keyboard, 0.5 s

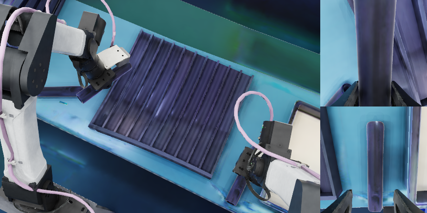R 235 849 131, 9 98 18, 87 1 -50, 44. L -161 874 384, 13 99 5, 66 -5 -75, 31. Camera 959, 0 94 33, 100 0 0

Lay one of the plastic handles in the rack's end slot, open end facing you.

R> f40 s4 x1 L> d30 f16 s17 q15 x11
